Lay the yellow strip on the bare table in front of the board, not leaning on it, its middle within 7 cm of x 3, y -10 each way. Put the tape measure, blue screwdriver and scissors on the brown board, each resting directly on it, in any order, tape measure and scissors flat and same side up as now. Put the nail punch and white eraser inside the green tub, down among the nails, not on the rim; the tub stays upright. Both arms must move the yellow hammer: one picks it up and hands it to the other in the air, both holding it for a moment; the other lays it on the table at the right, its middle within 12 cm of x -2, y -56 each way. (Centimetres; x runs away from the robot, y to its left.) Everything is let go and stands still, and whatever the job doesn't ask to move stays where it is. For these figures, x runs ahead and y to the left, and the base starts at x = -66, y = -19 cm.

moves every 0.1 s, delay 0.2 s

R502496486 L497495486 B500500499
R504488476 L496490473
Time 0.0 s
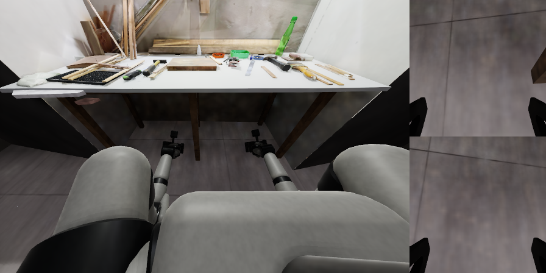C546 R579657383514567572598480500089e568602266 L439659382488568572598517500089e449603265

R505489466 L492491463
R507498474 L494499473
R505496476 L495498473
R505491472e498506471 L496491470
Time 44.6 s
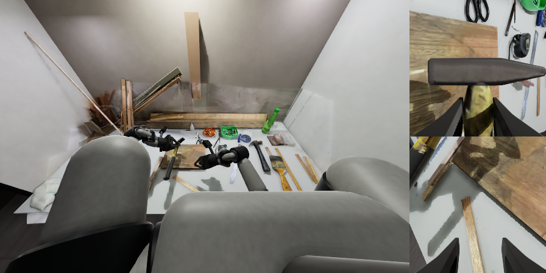C545 R490639330421559514556561556037e565608253 L462637361567566535571430497025e436587268

R509489503494504509505 L534491495499502486490
R509486502493505512505 L538488495499502483490e506505499
R511488504495505510500e501500497 L533489495499501485490e502502498
R509489502495504510500e502500497 L531492494498501487490
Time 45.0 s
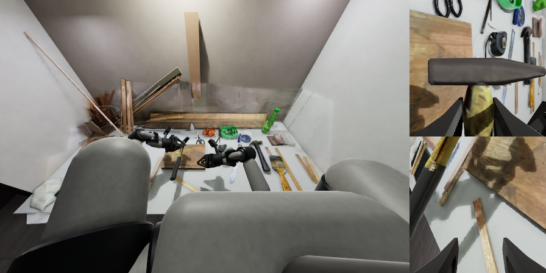C545 R495636331415550514551573547040e564609251 L472633360577554535559419496025e439589267

R512489503493505510500 L532492494498501485490
R515494505494506507500 L530491495499501486490
R508490501494504510500 L534489494499501485490
R509487501493504513500e497500499 L539487493498501483490e509506497
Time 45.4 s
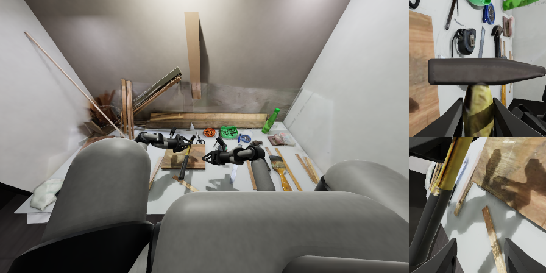C545 R501632334411541518545581537041e563609250 L483630359585541533544410497025e441591267

R513491505494505510500e500499500 L536488494498501485490e505503498
R511493504495504508500 L532491494498501487490
R512490504494504510500 L532489496498500486490
R513490505495505509500 L533488496498500486490
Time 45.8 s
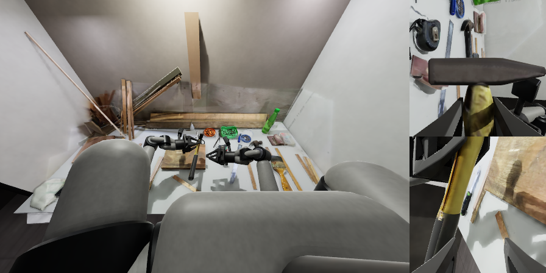C545 R505628335407530520535590527041e562610249 L496625357592525531527404497025e444594267

R510490503495504510505 L535488494497501485490
R511489503495504511505e498499502 L536488494497501485490e513507498
R513490504495504510500e501499502 L536487495497500486490e513506498
R514492505494504509500 L522492496499500491490
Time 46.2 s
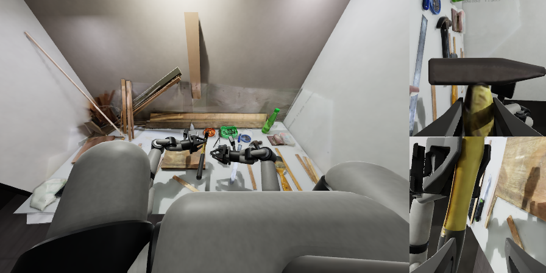C545 R510624338405520524524595519044e559610250 L506621357594511531512401500025e449596266

R515491505494504509500 L509496498500500495490
R513490506495504508500 L504497499
R506492504498501505500 L503497499
R505495503498501504500 L504497499
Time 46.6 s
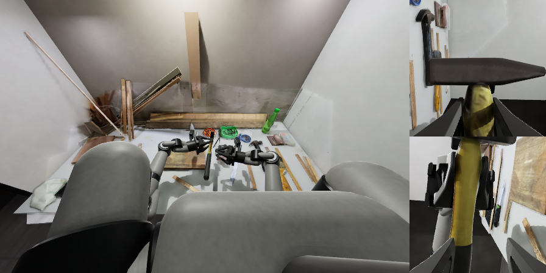C545 R516622339405510528513599509045e559610251 L513620355595503530503400501025e451598266

R507494503497502505500 L503497499
R509495503496502504500 L503498499
R507495503497501504500 L503499499
R506494503498501504500 L502499499
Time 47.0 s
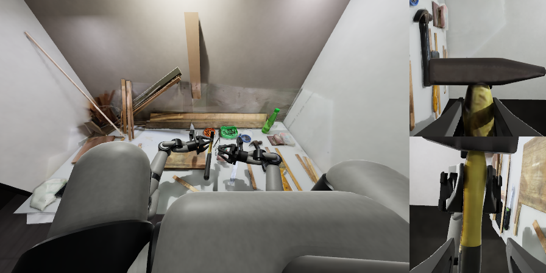C545 R519620340405505530506600504045e560610252 L513619355595502530502400501025e451598266

R506495503497502504500
R505496502497501503500
R502496501e512499497 Le495496501
R501497501e512499496 Le495496501
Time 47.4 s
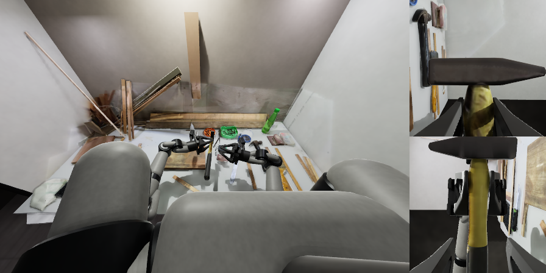C545 R521619341405501532501600500045e560609253 L513619355595501531501400501025e452598266

L500498499
R501497500 L499497501
R500496501 L499497502
R500497501 L499497501
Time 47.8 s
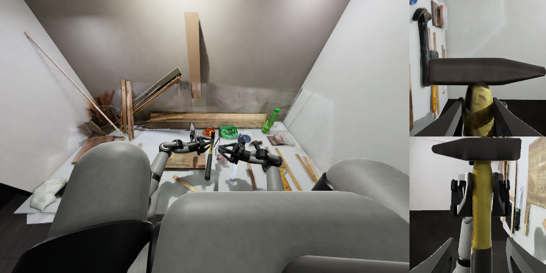C545 R522618341405500531500600499045e563609253 L514620355595501531501400501025e451598266

L499498500
hold
hold
hold
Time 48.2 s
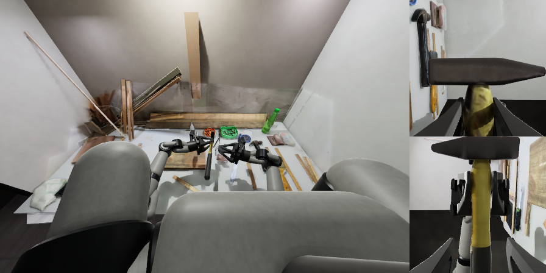C545 R522618341405500531500600499045e563609253 L513619355595501531501400501025e451597266

hold
R490499504
R482500507
R478498507e507498500
R487497505e516498498
R493501502
